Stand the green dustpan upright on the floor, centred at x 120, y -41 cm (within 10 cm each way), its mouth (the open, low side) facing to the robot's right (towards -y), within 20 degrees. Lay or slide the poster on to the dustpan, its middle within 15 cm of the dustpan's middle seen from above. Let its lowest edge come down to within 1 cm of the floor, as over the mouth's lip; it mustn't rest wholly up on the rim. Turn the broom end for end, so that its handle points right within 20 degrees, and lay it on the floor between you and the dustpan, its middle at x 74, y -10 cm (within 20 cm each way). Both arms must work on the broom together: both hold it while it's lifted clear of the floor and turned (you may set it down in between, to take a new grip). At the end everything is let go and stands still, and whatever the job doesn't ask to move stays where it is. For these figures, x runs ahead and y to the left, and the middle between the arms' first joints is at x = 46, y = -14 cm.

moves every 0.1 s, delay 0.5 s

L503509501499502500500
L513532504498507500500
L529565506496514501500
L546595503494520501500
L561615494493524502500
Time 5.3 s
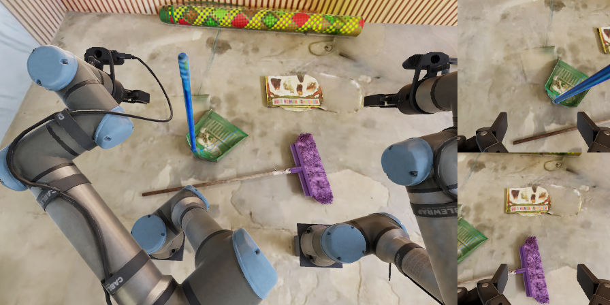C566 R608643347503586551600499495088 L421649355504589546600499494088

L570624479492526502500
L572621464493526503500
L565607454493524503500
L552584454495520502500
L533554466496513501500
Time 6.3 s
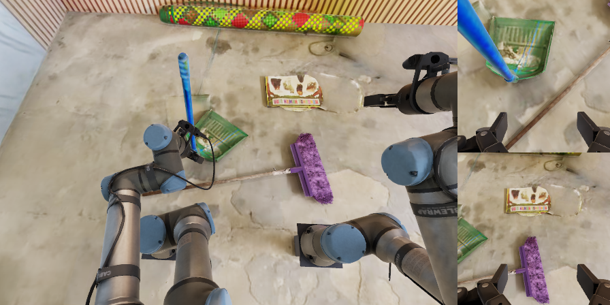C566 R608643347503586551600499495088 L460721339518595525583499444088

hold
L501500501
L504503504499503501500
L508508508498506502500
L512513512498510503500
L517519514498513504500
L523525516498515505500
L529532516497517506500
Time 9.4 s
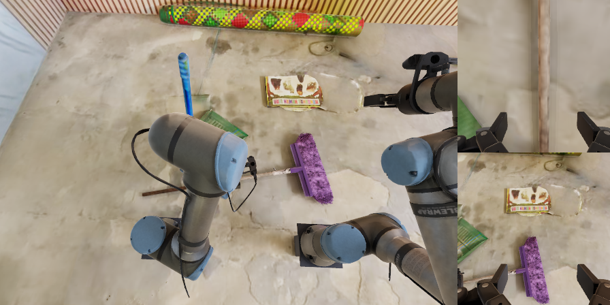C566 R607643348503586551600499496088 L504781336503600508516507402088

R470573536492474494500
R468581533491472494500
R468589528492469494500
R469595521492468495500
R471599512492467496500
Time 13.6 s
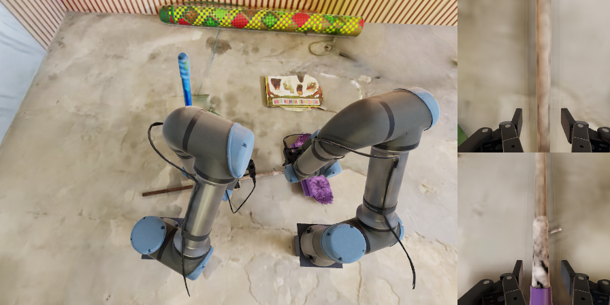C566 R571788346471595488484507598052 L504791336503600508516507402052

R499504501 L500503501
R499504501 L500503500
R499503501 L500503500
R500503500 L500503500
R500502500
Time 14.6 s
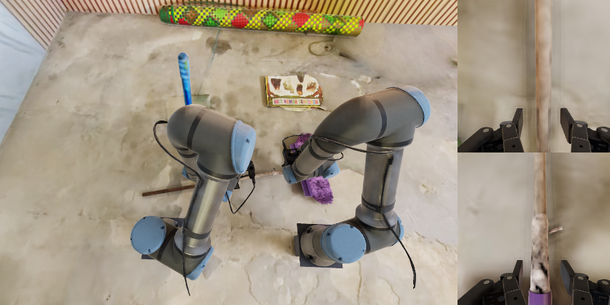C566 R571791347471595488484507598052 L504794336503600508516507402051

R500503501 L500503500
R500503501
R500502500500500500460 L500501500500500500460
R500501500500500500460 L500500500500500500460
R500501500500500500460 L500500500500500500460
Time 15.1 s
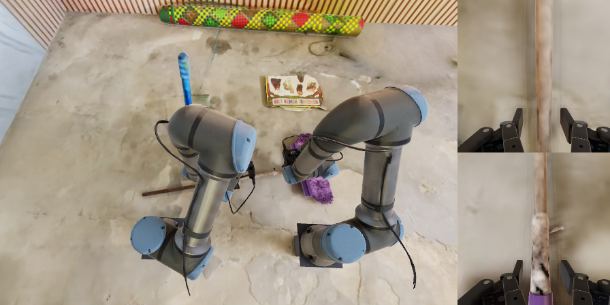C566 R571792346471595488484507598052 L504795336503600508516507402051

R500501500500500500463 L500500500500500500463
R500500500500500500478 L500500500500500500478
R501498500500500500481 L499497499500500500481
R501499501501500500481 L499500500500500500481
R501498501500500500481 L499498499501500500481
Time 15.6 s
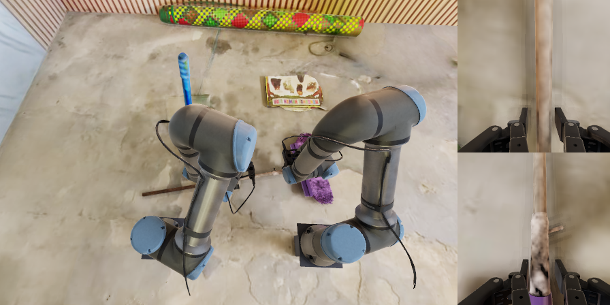C566 R571793347471595488484507598030 L504796336503600508516507402030

hold
hold
hold
hold
hold
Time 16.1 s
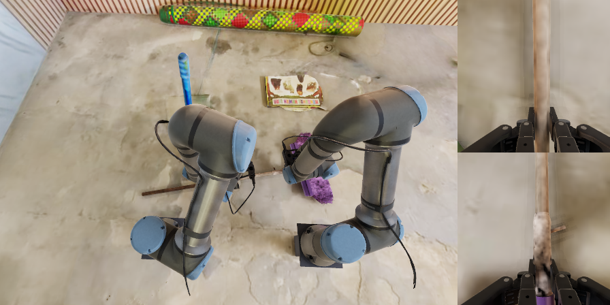C566 R571792346471595488484507598020 L504795336503600508516507402020

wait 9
R500494500 L498494499
R500488500 L498488499
R499483500 L497483499
R499484500 L497484500
R504487502 L502487500499499501490
R509489505501499500490 L508489501
R513490507 L512490501500498501490
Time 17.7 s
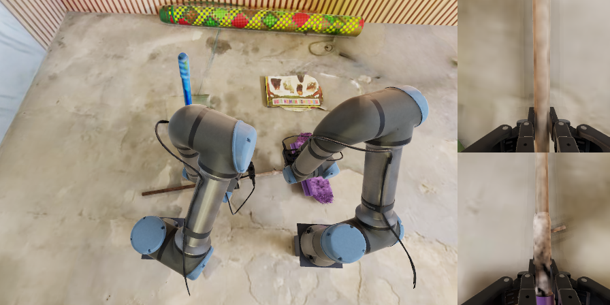C566 R571791346471595488484508598020 L504794336503600509516508402020

R512489508501498500490 L512489502500498500490
R512490508500498499490 L511489502500497500490
R512490508500497499490 L511489502
R513490507 L512489502500498500490
R512491506 L511491502
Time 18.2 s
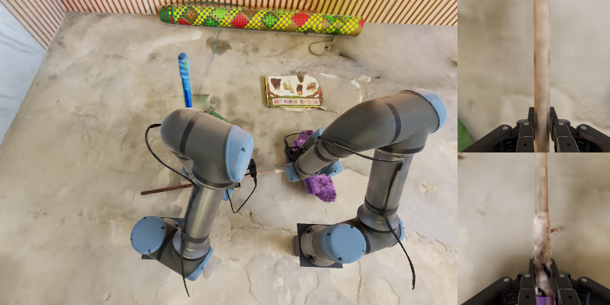C566 R572785347470595488483507598020 L505788336502600508517507402020

R512494508500498500490 L512494502500497500490
R513497509500497500490 L513497502500497500490
R515498511501496500490 L515498503500496500490
R515499509501497500490 L515498503
R515499510500497500490 L515499502500497500490
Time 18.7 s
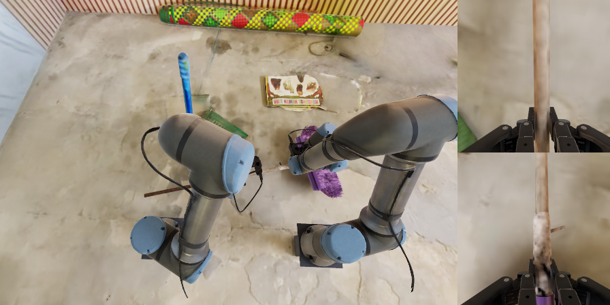C566 R577781350471595487480508598020 L511783336502600508520507402020

R515499509500497500490 L515499502500497500490
R515499510500497500490 L516500502500496500490
R514500509500497500490 L515499502500497501490
R514500509500497499490 L515500502500497501490
R514501508500497499490 L515500501500497501490
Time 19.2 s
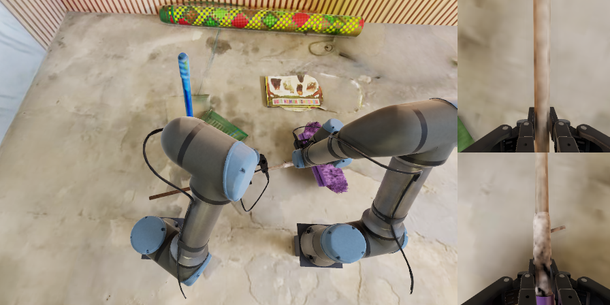C566 R583779353471595486476507597020 L517782337502600508524507403020

R515501509500497499490 L516501501500497500490
R514501509500497500490 L516500501500497500490
R514501509500497500490 L516500502500497500490
R515501509500497500490 L516501501500497500490
R515501510500497500490 L517501502500497500490
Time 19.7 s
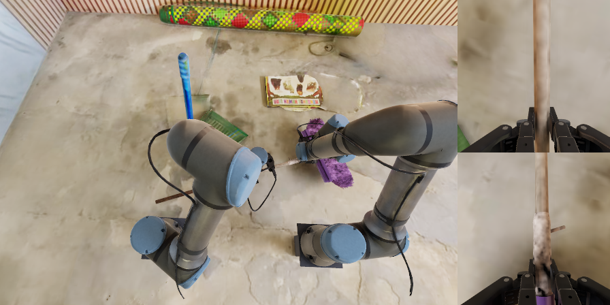C566 R589778357472595485471507596020 L524781338501600508529508405020

R514501509500497500490 L516501501500497500490
R514501509500497500490 L515500501500497500490
R513501508500496500490 L515500500500496500490
R514501508500496500490 L516500500500496500490
R514501508500496500490 L516501500499496500490
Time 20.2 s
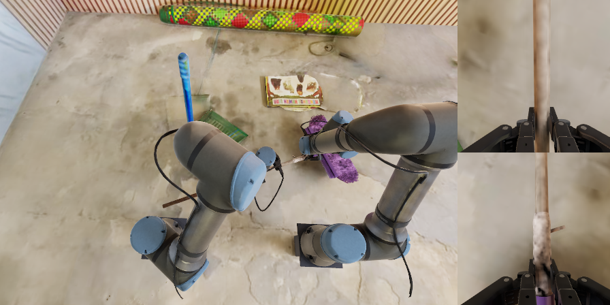C566 R596779361473595484467507594020 L532781339501600509534508406020

R514501508500497500490 L516501501499497500490
R514501508500497499490 L517501501500497500490
R514501508500497499490 L517501500500497500490
R513501508500496500490 L516501500500496500490
R512502507500496500490 L515500498500496500490
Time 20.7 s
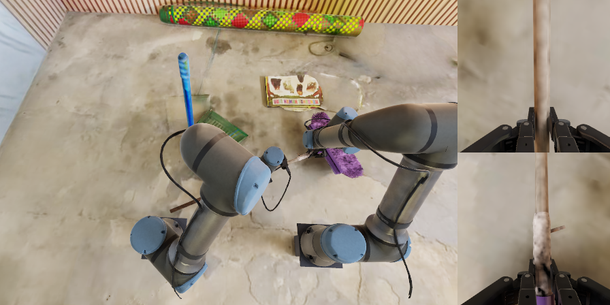C566 R602779365474595482462507592020 L539781339501600509539508408020

R511502506500495500490 L515500496500495500490
R511502505500495500490 L516500495500495500490
R511501505500495500490 L516501494499495500490
R511501504500495500490 L516501494500496500490
R510501504499496500490 L515501494500496500490
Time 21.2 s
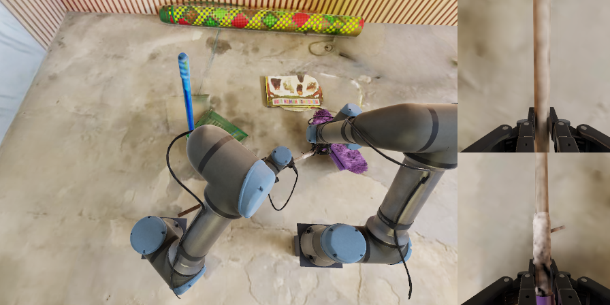C566 R608779368475595481457507590020 L546782339500600509544508410020

R510501505500495500490 L516501494500495500490
R509501504500496500490 L514501495500496500490
R503501500500496499490 L508501491500496500490
R497501495500496500490 L502501487500496500490
R493501493500495500490 L499500483499495500490
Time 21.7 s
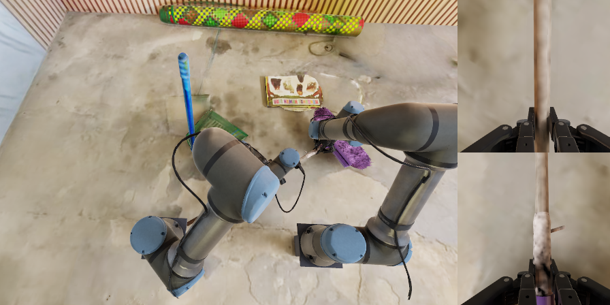C566 R612779370476595479450507586020 L553782337500600509550508414020

R493500493500494500490 L500499483500495500490
R493500494500495500490 L500499483500495500490
R493500493500495499490 L501500483500495500490
R493500493500495500490 L500500483500495500490
R493500495500495500490 L500500485500496500490
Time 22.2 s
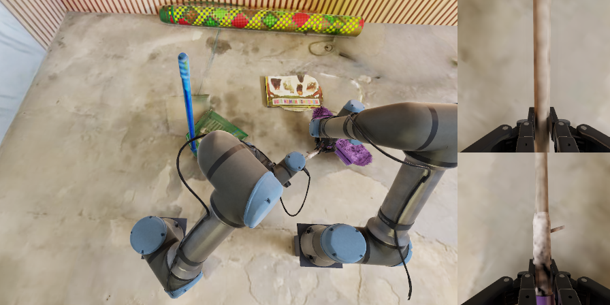C566 R614779370478595477445507583020 L557782333499600509556508417020

R492500493500496500490 L498499485500496500490
R490499493501497500490 L496499485500497500490
R489499491501497500490 L494499484500496500490
R488500492501496500490 L495499484500497500490
R488500492500496500490 L495499484500496500490
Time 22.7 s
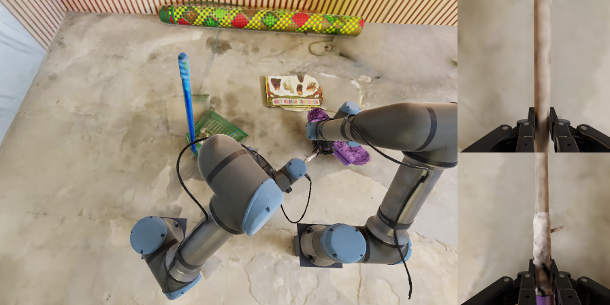C566 R611780367480595475438507578020 L557782325498600509562508422020

R488500491500496500490 L495499484500497500490
R489499491500497500490 L494499485500496500490
R489499491501497500490 L494499485500497500490
R488500492501497500490 L494499485500497500490
R488500491500497500490 L494499485500497500490
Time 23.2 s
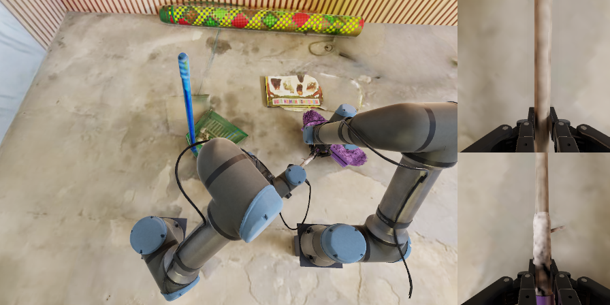C566 R606780363481595474434507575020 L555782318497600508566508426020

R487500491500496500490 L494499484500497500490
R487499491500497500490 L494499484500497499490
R487500490500497500490 L493500484500497499490
R487500491500497500490 L493499485500497500490
R487500491501497500490 L493499484500497500490
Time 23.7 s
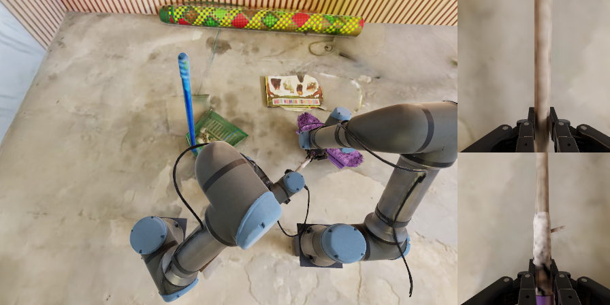C566 R601780359482595474431507572020 L552782312497600508570508429020

R487499491501497500490 L494499485500497500490
R487499491501497500490 L494500485500497499490
R487499491500497500490 L494500485499497500490
R487500490500497500490 L493499485499497500490
R487500490500497500490 L493499485
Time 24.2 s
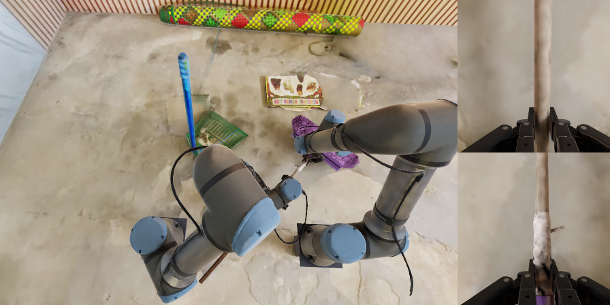C566 R595780354484595472427507568020 L548782305497600508573508433020

R486500490500497500490 L493499484500497500490
R486500490500497500490 L494499484500497500490
R486500490500497500490 L494499484500496500490
R488500490500497500490 L494499486
R488499490500497500490 L494499486500497499490
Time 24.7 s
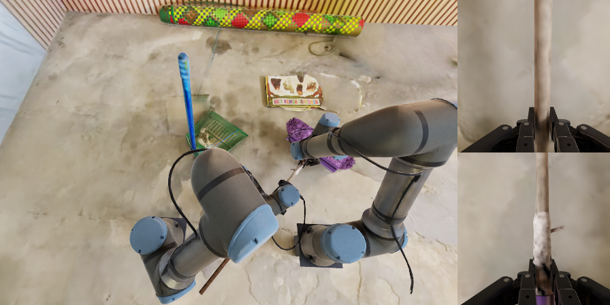C566 R590780350485595472424507565020 L545783299496600508576508436020

R487499490500497500490 L494499486
R486499490501497500490 L494499485500497499490
R486500490501497500490 L494499485500497500490
R486500490500497500490 L494499485500496500490
R487500490500497500490 L494499485500497500490
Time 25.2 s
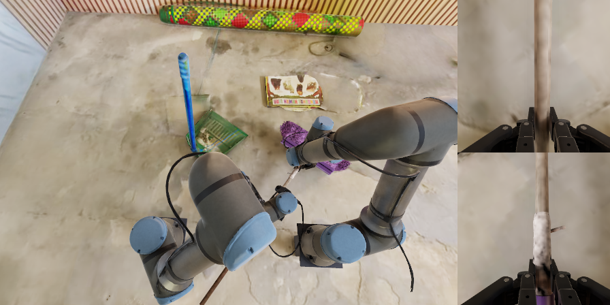C566 R584780345486595471421507561020 L542783292495600507579508440020

R487499489500497500490 L494499485500497500490
R488499489500497500490 L494499485500497500490
R487499490500497500490 L495499485500497500490
R487500490500497500490 L495499485500497499490
R486500489500496500490 L495499485500497499490
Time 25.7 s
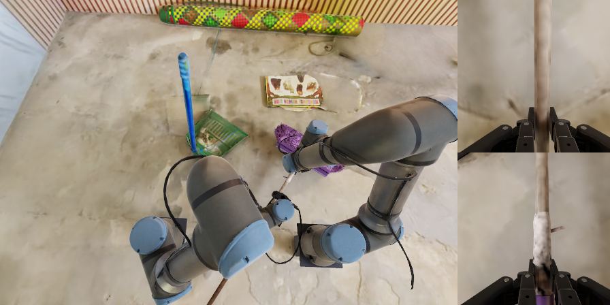C566 R578780341488595471418507557020 L538782286495600507582508444020

R486500490500496500490 L495498485500497499490
R487500489500496500490 L495499485500497500490
R487500489 L495499485500497500490
R487499489500497500490 L495499485500496500490
R487499490500497500490 L495498486500497500490
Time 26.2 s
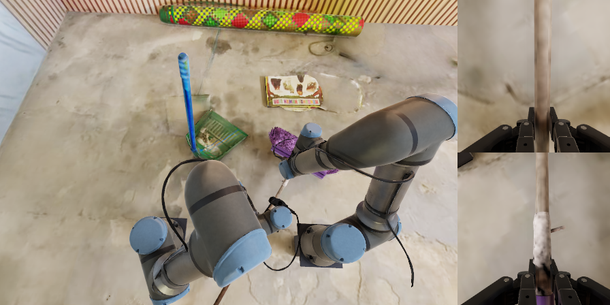C566 R573779336489595470416507553020 L535782279495600507585508447020

R487500490500496500490 L495500486500497500490
R487502489500497500490 L495501486500497500490
R487503489500497500490 L495502486500496499490
R487504489500497500490 L495503486500497499490
R488504489500497500490 L495503486500497500490
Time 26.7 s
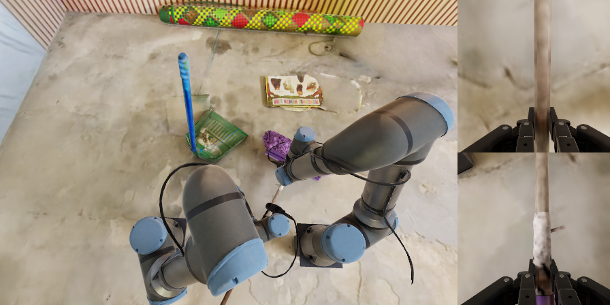C566 R567779332491595469413507549020 L533782273495600507587508452020

R488504488500497500490 L495503485500497500490
R488503488500497500490 L495503486500497500490
R488503489500497500490 L495503487500497500490
R493502493 L498502492
R495505495 L499504494
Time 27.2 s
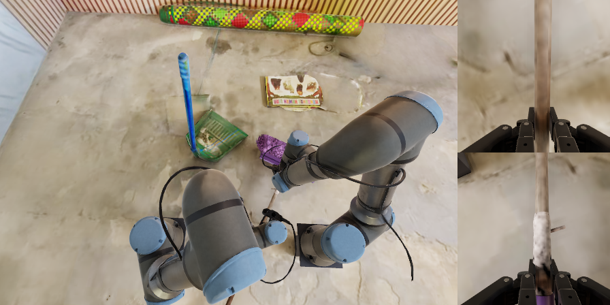C566 R561780328493595469411507544020 L530783267495600507590508456020

R496508495500499500490 L499507495499499500490
R495510494 L498509494
R495509495500498500490 L498508494500498499490
R496508495 L499507495
R496507496 L499506495
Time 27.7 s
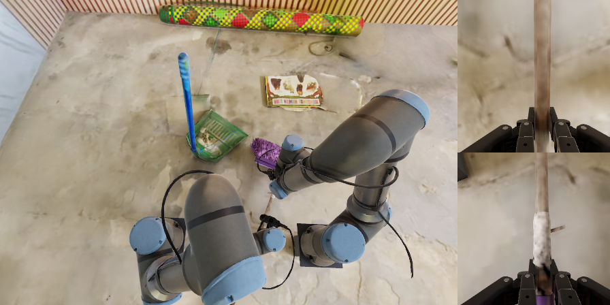C566 R556781324494595469409507541019 L528784262494600507591508460020

R497506496 L499506496
R497505496499499500490 L499505496499499500490
R497505497 L499505497
R497505497 L499504497
R497505497 L499504498
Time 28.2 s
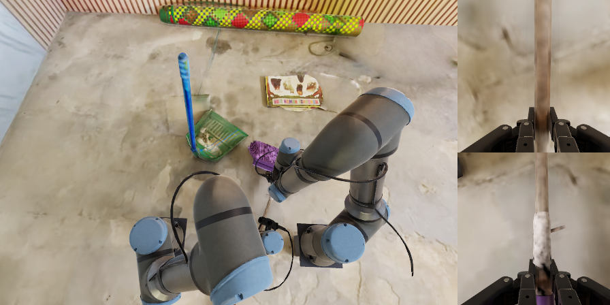C566 R554785322494595469408507539019 L527788259494600507592508462020

R497504497 L499503498
R499503498 L500503499
R500503499 L501503500
R501504500 L501503500
R501504500 L501503500
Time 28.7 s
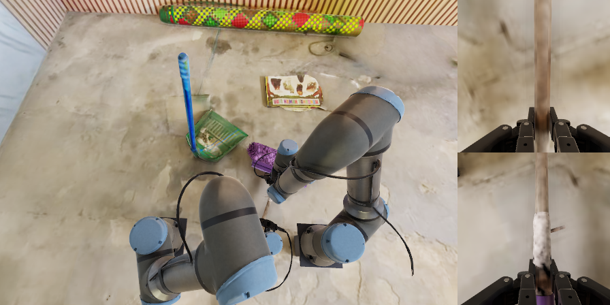C566 R553787321494595469408507538019 L526790258494600506592508463020

R501504500 L501502501
R500503500 L501503501
R501503500 L501503501
R501503500 L502503501
R501503500 L501501501
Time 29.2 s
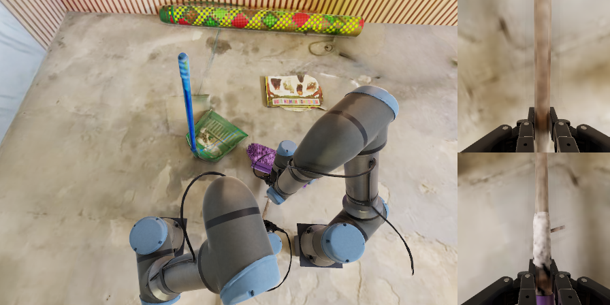C566 R553788321495595469408507538019 L526791258494600506592508463020

R500503500 L501502501
R500503500 L501502500
R500503500 L501503500
R500503500 L501502500
R500503500 L501502500
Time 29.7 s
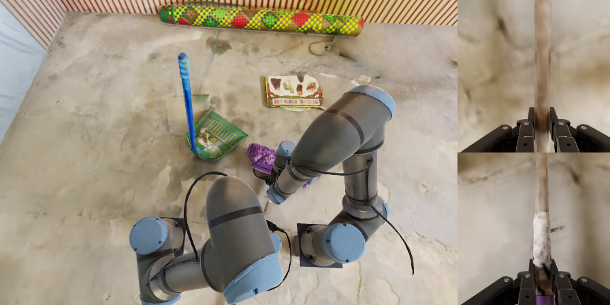C566 R553789321494595469408507538019 L526792258494600506592508463020

R500502500
hold
hold
hold
R500501500500500500539 L501500500500500500539
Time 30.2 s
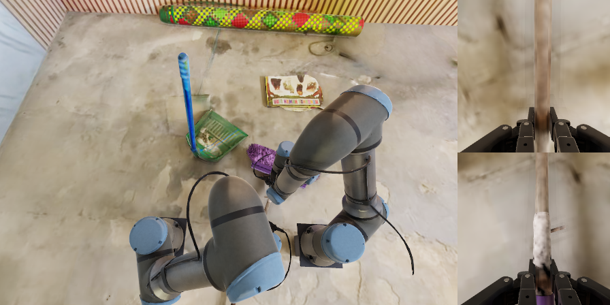C566 R553790321495595469408507538019 L526793258494600506592508463020

R500500500500500500539 L501500500500500500539
R500500500500500500539 L501500500500500500539
R500500500500500500529 L500500500500500500530
R500500500500500500518 L500500500500500500518
R500500500500500500506 L499500500500500500507
hold
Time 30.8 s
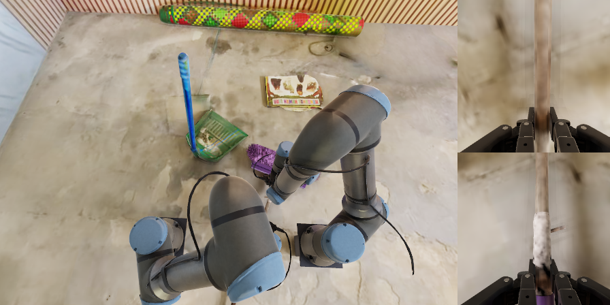C566 R553791321495595469408507538024 L526794258494600506592508463024

hold
hold
hold
hold
hold
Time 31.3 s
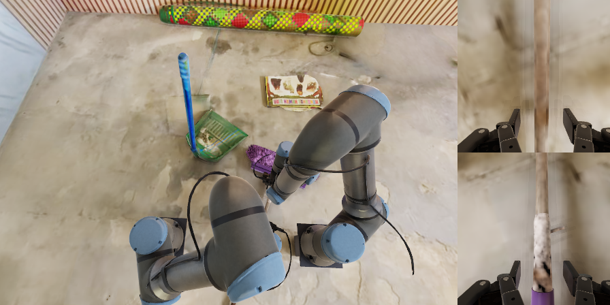C566 R553791321495595469408507538058 L527794258494600506592508463058

hold
R500494500500500500511 L500495500500500500507
R500488500500500500511 L500489500500500500507
R500483500500500500511 L501485500500500500507
R500483499 L501485500
R500483500 L501485500
R500483500 L500484500
R500487500 L500488500
R500486500501500500519 L500488500501500500522
R500486500501500500519 L501488500500500500522
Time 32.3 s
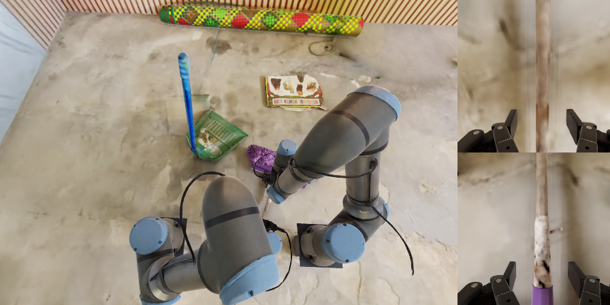C566 R553787321495595469408507538069 L526790258494600506592508463065

R500483500500500500518 L501484500500500500522
R500483499500500500507 L501485500500500500511
R500483500 L500484500
R499483500 L500485500
R500487500 L501488500
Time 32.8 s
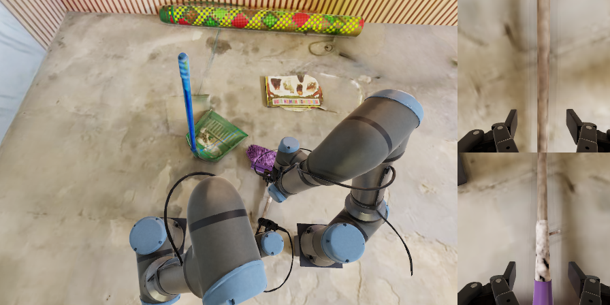C566 R553780321495595469408507538075 L526785258494600506592508463071

R499486500 L501488500
R500485501 L501487500
R499483501 L501484500
R499483501 L501485500
R500483500 L501484500
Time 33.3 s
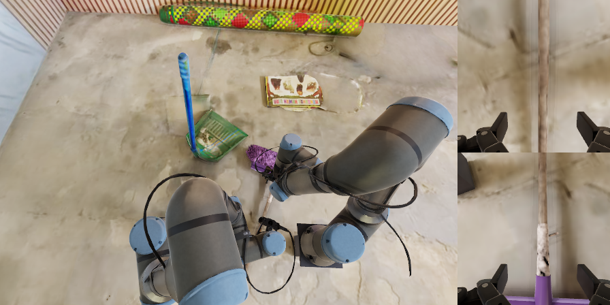C566 R553773321495595469408507538088 L526778258494600507592508463087

R500483500 L501484500
R500487500 L501487500
R499493501 L501493500
R499498501 L501498500
hold
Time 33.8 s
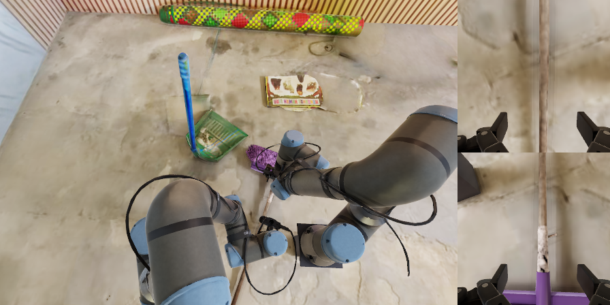C566 R553766321495595469408507538088 L526772258494600507592508463087

hold
hold
R499500502
R496499507501498501500
R492499514502495502500
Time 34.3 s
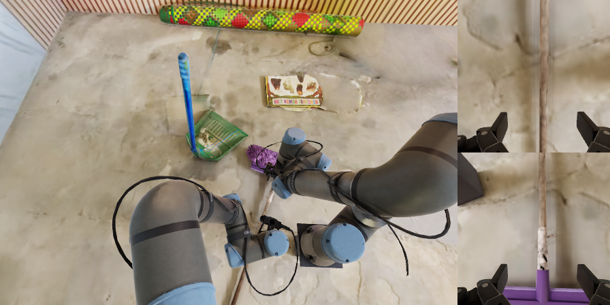C566 R553762321495595469408507538088 L526769258494600507592508463087

R488500523503493504500
R484500532504491505500
R481500540505489506500
R478500547506487506500
R476501553507485506500
R474501560509484507500
R474501566510482507500
R475502572511481507500
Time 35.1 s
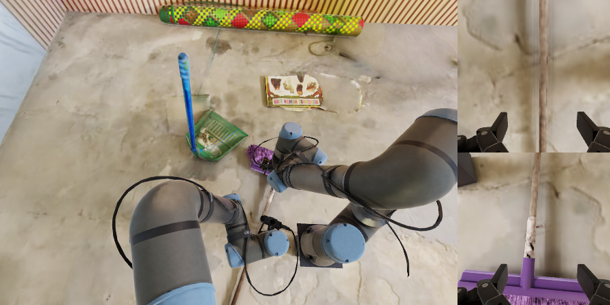C566 R548762330493596473404501530088 L526769258494600507592508463087

R476503577511479506500
R477504581513478505500
R479505584514477504500
R482506586515477503500
R486507588515476503500
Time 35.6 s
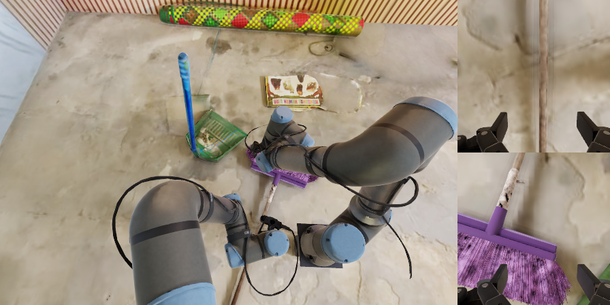C566 R538762356488598483401489505088 L526769258494600507592508463087

R489508590515476501500
R493509590516475500500
R497509589516476498500
R502510587517476497500
R506511586517477496500
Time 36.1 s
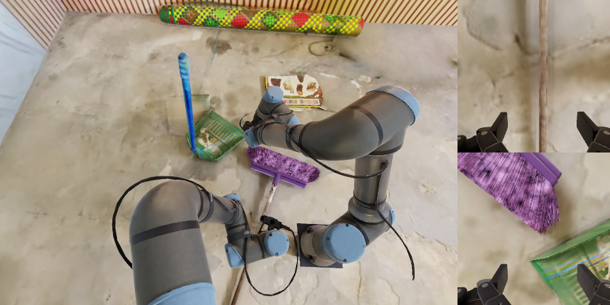C566 R529764394485599500407486467088 L526769258494600507592508463087

R510512583517477495500
R513511579516478493500
R516511575516479492500
R519511570515480491500
R523512565515481491500
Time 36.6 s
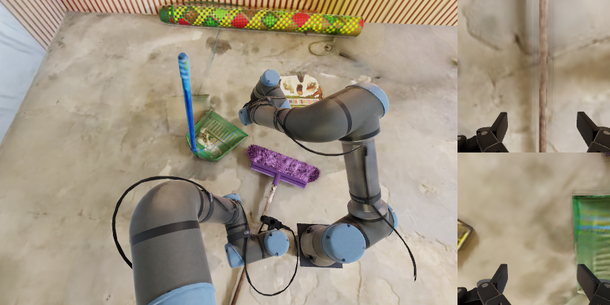C566 R528767434484597519426500433088 L526769258494600507592508463087

R524511560514482490500
R525511554513484490500
R525510549512485489500
R526510543511487489500
R525509538511488490500
